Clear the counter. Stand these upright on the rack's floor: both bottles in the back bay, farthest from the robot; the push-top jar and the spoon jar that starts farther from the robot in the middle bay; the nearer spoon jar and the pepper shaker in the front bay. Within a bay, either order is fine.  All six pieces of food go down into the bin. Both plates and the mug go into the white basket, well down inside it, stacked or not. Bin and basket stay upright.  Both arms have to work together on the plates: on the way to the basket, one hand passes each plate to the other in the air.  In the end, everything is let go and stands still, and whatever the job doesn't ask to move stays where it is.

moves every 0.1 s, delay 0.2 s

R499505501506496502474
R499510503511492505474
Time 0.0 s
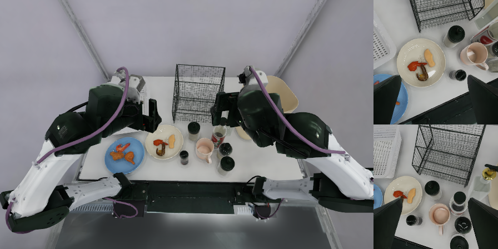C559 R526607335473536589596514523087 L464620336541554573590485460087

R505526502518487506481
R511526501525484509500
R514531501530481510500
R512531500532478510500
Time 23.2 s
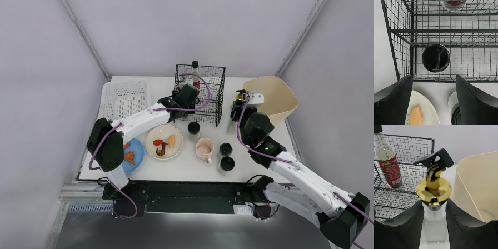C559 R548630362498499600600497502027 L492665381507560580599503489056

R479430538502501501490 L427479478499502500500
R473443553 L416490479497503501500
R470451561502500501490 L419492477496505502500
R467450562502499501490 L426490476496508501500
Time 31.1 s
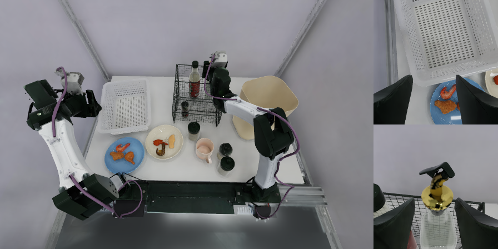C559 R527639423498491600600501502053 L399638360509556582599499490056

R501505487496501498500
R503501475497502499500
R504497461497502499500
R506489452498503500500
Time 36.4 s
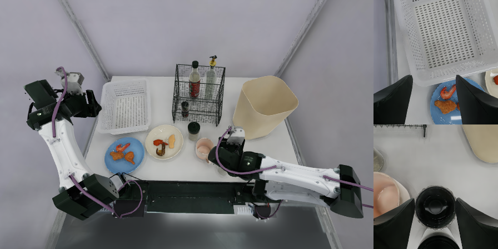C559 R541678331508550586600499492053 L399638360509556582599499490056

hold
hold
R501500500500500499460
R501500500500500499460
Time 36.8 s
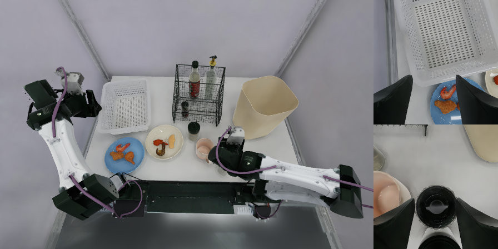C559 R541678331507551586600500492053 L399638360509556582599499490056

R501500500500500500460
R501500500500500500477
R501500500500500500477
R501500500500500499477
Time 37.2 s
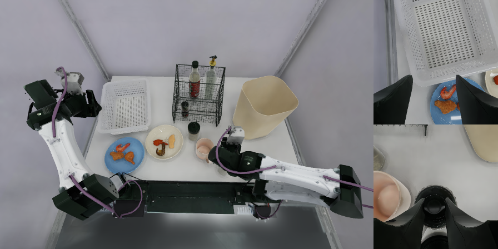C559 R541678331507551586600499492024 L399638360509556582599499490056

R499490508500499499490
R497480517499497499490
R497463531500498498490
R493445541501497499490
R481427546504497501490
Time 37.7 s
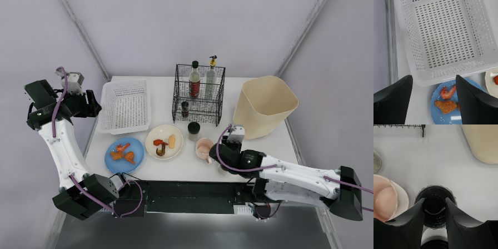C559 R543678334509553584600497491024 L399638360509556582599499490056

R473417547507497503490
R465415544508497503490
R464419541508498502490
R464424543507498501490
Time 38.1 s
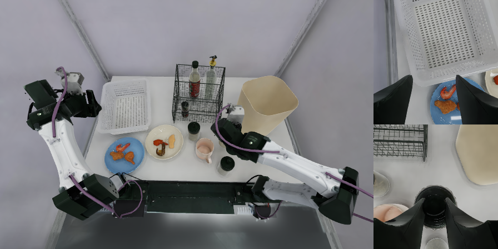C559 R540661346511553584599495490024 L399638360509556582599499490056

R464427546507499502490
R465432552508499502490
R466434556508499503490
R469442560509499504490
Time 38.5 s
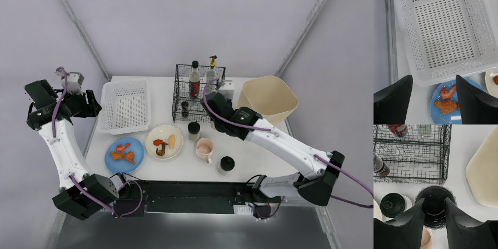C559 R529642360510550586599494492024 L399638360509556582599499490056

R473448562509499504490
R482461554508499505490
R489470546508499505490
R495484540507498506490
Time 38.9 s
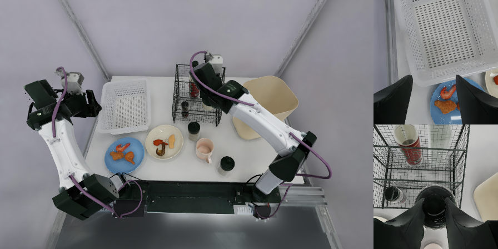C559 R520631380511547588599494491024 L399638360509556582599499490056

R496490540508498507490
R496492539509499507490
R496494537510500507490
R493489526509499507490
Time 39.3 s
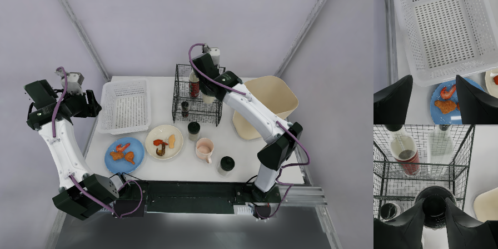C559 R521635391512549586599492491024 L399638360509556582599499490056

R491483517509499507490
R489478511509498507490
R489475509510499507490
R490475509510499507490
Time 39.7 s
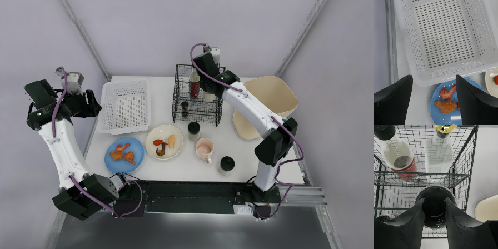C559 R522639396513549586599492490024 L399638360509556582599499490056

R490475509510499507490
R491477508509499507490
R492479506508499506490
R494483504506500504490
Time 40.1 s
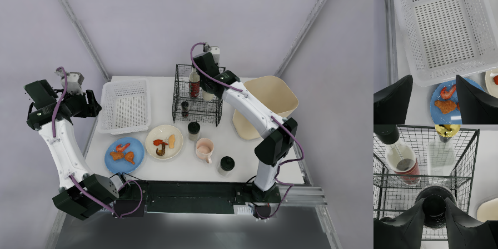C559 R522637397511547587599494491024 L399638360509556582599499490056

R497486501504500503490
R499489500503500502490
R501491500
R501493499
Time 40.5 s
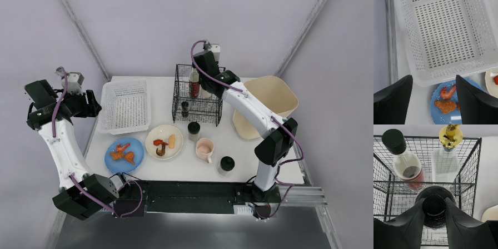C559 R520635399510544589600497491024 L399638360509556582599499490056

R501494498
R501495498
R502496498
R502496498
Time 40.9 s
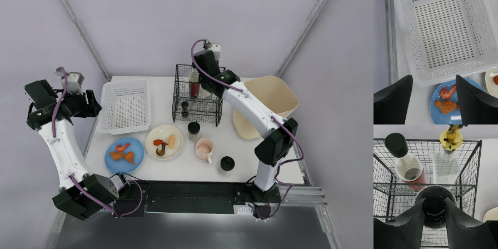C559 R520634399509543590600498491024 L399638360509556582599499490056

R502497498
R502497498
R502497499
R502497499
R502498499
R501499499
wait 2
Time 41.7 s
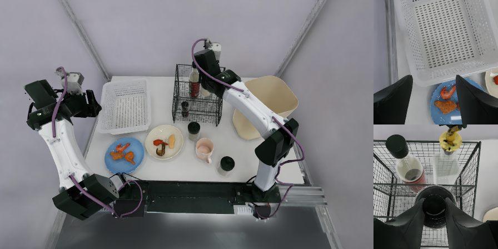C559 R520633399509542590600499491024 L399638360509556582599499490056

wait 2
R499503504501500501490
R497504509502499502490
R497511511503500502490
R496519511503500502490
R497530509
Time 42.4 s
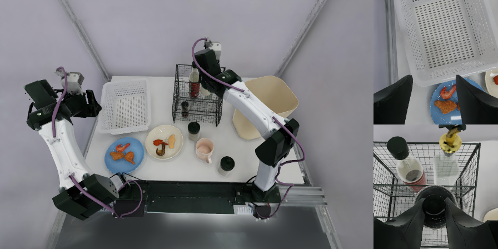C559 R520632400509541591600500491024 L399638360509556582599499490056

R499537507
R500536505
R501533504
R503530502499500500490
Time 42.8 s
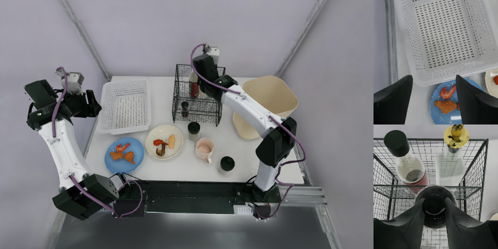C559 R519639401508540591600500491024 L399638360509556582599499490056

R505529500498500499490
R504521500
R504517500
R503514500
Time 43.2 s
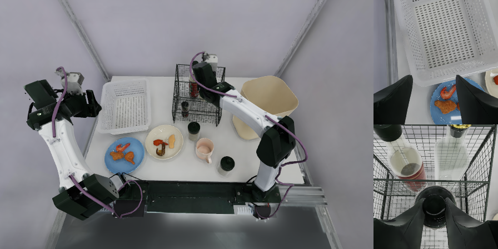C559 R519647401509541591600499491024 L399638360509556582599499490056

R503512500
R503512500
R503512500
R503511500
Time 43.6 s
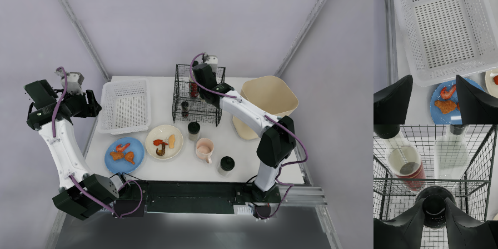C559 R519648401509541591600499491024 L399638360509556582599499490056

R502508499
R500504499
R499502499
R498501499
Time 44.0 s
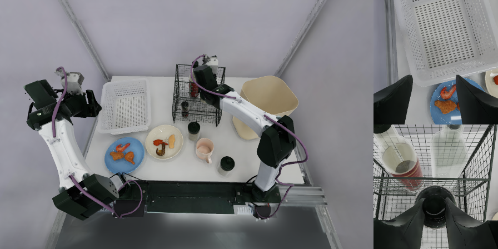C559 R521650401510542590599498490024 L399638360509556582599499490056

R498501499
R498501499
R499501499
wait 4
R499501504500499501490
R498501509501499501490
R499504512
